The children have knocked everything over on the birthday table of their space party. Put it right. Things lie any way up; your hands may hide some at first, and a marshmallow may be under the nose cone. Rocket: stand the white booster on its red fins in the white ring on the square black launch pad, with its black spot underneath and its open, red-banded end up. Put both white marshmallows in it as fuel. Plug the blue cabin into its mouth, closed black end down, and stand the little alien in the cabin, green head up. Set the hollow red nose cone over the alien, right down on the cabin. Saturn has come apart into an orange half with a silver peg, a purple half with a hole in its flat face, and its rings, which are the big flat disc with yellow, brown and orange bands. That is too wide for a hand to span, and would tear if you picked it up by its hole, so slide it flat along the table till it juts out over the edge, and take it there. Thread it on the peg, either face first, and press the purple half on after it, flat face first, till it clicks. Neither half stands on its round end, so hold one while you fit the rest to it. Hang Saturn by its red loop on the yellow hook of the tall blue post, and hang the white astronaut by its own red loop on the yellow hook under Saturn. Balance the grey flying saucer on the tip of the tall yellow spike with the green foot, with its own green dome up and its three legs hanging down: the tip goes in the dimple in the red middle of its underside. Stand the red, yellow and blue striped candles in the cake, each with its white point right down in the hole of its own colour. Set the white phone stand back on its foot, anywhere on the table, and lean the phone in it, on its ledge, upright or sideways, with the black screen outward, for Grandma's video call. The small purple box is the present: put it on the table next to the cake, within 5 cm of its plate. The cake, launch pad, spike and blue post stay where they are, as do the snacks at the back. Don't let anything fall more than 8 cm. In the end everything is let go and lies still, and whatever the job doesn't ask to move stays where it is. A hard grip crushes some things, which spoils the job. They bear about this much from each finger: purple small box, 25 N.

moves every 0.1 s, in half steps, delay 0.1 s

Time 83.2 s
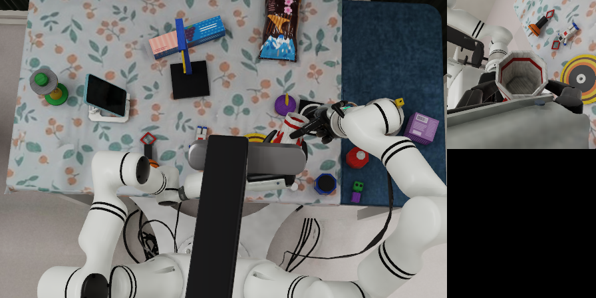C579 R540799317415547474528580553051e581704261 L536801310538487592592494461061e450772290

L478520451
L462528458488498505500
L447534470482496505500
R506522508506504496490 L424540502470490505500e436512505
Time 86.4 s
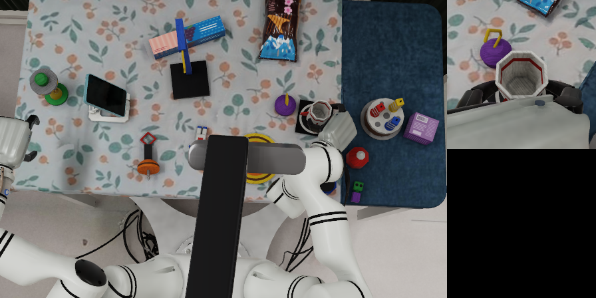C579 R563846339459571557582501558051e544754290 L388815316530593522512473596062e383728261

L496508496
L498506496
L498504498
hold
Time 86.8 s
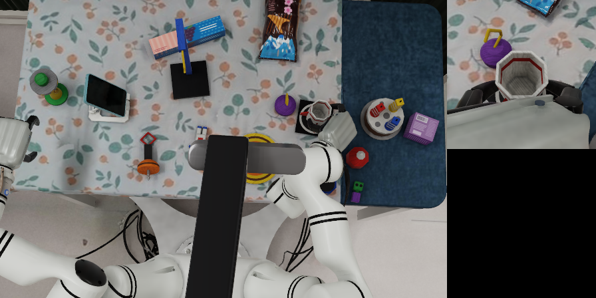C579 R563847339459571557582501558051e544755290 L388816316530593522512474596062e383728261

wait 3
R500506498
R498512498502500500490
R498510498
R500510500
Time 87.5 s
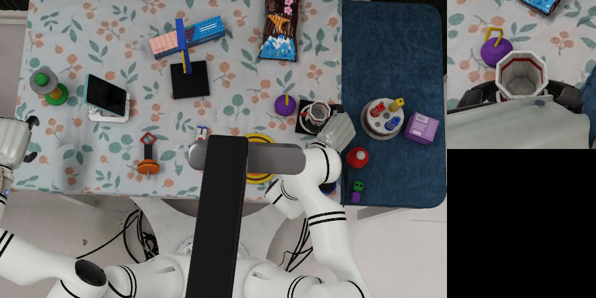C579 R562848339459571557582500558051e543756289 L388816316530593522511474596062e383728261

R502512500
R502512498
R502510500
R502506502
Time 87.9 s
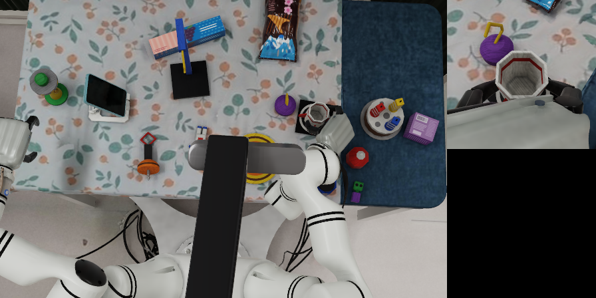C579 R562850339459571558582500558051e543758289 L388816316530593522511474596062e383728261

R502506500
R502504498
hold
hold
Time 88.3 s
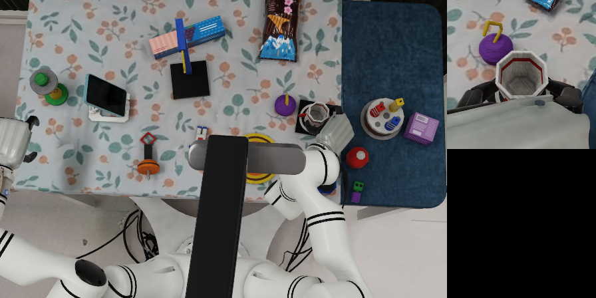C579 R562851339459571558582500558051e543759289 L388816316530593522511474596062e383728261

hold
R502500500500500500528
R500500500500500500528
R506490492500500500523
R511482483500500500507
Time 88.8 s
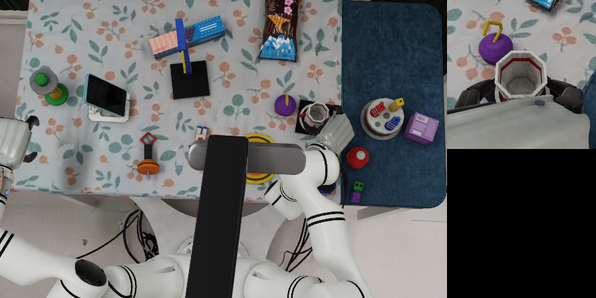C579 R562851338459571558582500558065e543759289 L388816316530593522511474596062e383728261

R521466473
R527454469
R544446454496496494500
R557444443492494490500
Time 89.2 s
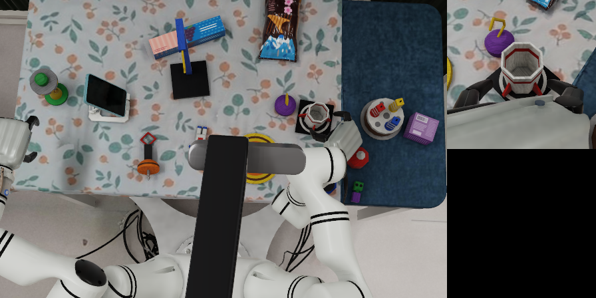C579 R567844332459571557582500558067e546754290 L388816316530593522511474596062e383728261

R577458428485490487500
R590474422483488487500
R592502420481488485496
R585522426483488485500
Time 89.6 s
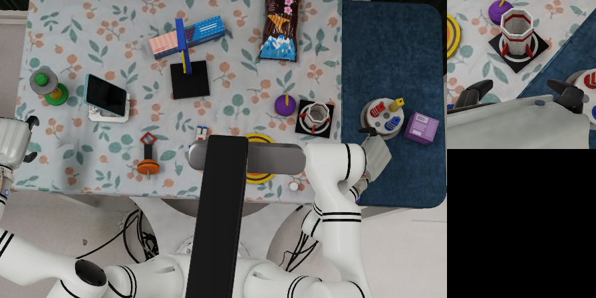C579 R582837317462580547577499564067e554750290 L388816316530593522511474596062e383728261

R559538443485490489500
R540544458488492491500
R513536485494494496500
R502526496
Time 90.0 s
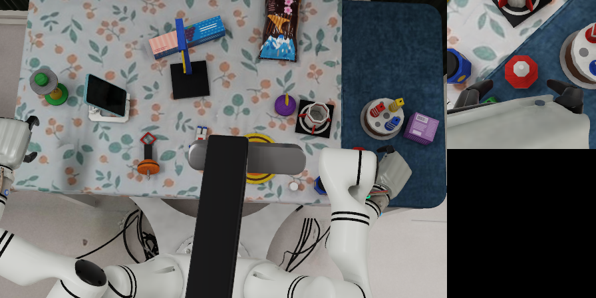C579 R593844307466587537573500568067e562758289 L388816316530593522511474596062e383728261

R496512502
R498506500
hold
hold
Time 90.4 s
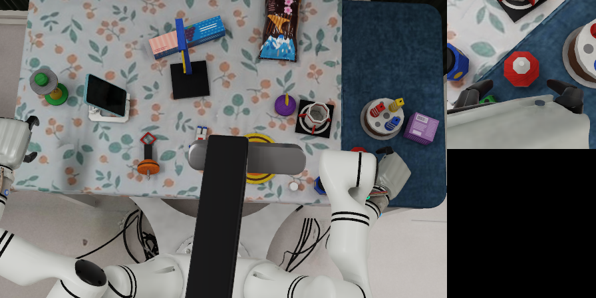C579 R593847307466587536573500569067e562761289 L388816316530593522511474596062e383728261

hold
R496512504
R492522508
R488528511
R488526511
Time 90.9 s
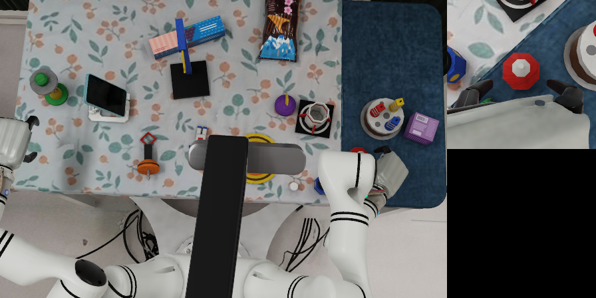C579 R592849308466587536572500569067e562762288 L388816316530593522511474596062e383728261

R490522508
R494516506
R496512504
R496512504
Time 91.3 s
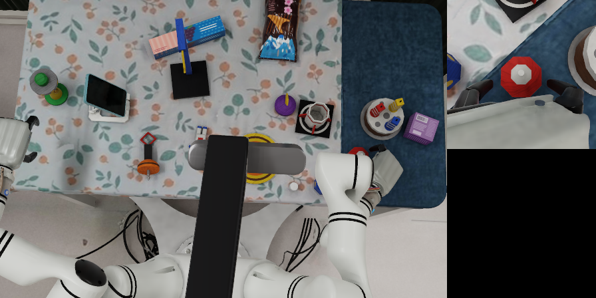C579 R591853310466587536573500569067e561764288 L388816316530593522511474596062e383728261

R494514504
R494514504
R496510504
R498508502
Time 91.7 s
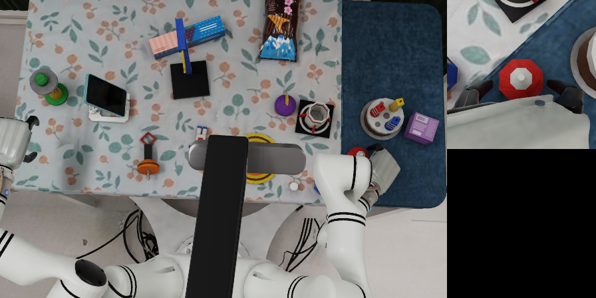C579 R590856311466587536573500569067e561765288 L388816316530593522511474596062e383728261

R498504500500500500460
R500502500500500500460
R500500500500500500460
R500500500500500500460
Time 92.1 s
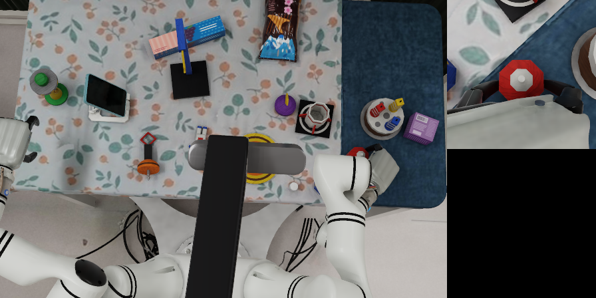C579 R590856311466587536573500569051e561766288 L388816316530593522511474596062e383728261

R500500500500500500460
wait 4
R500490500
R500480498
R500466502
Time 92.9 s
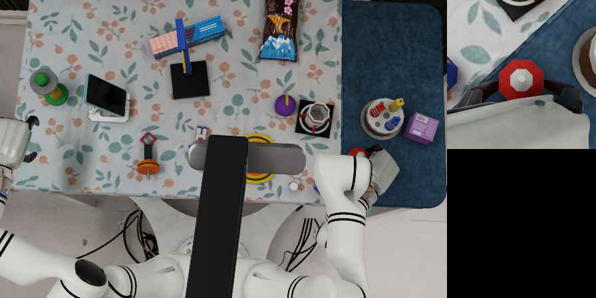C579 R590856311466587536573500569051e561765288 L388816316530593522511474596062e383728261

R498460506
R502456504
R506456502
R528466493
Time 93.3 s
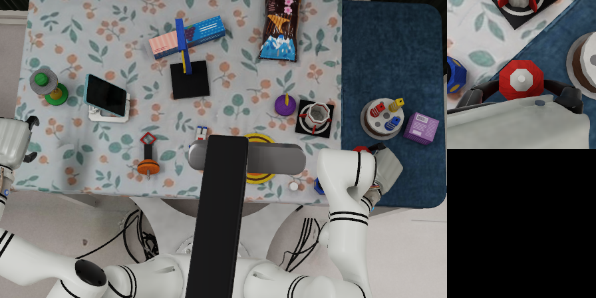C579 R590847310466587536573501569051e563759289 L388816316530593522511474596062e383728261

R547476488
R575494472
R592504466
R596516463e549538478
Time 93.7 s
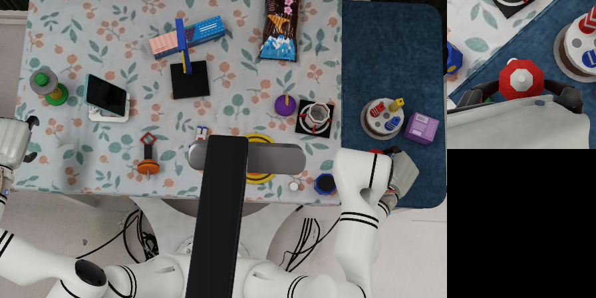C579 R601846306465587536573501569051e570758287 L388816316530593522511474596062e383728261

R589524468e535546478
R563532473
R547532478
R522524491e492536492
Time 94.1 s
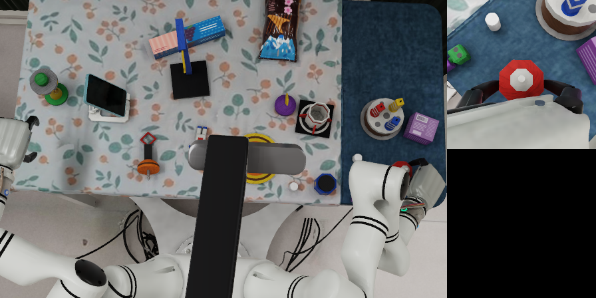C579 R616850300466587536573500569051e578766283 L388816316530593522511474596062e383728261

R508518498e474534501
R498510502
R500502502
hold
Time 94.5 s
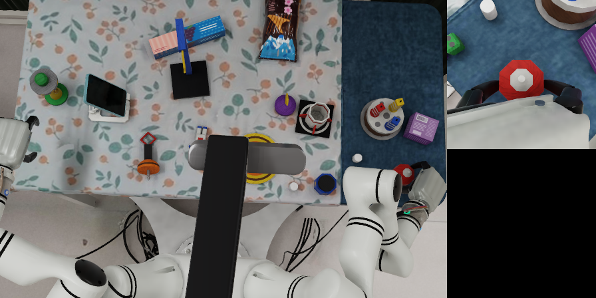C579 R618854299466587536573500569051e576771282 L388816316530593522511474596062e383728261

hold
R500504502
R500508502
R502512500e474524501
R500514500e466528502
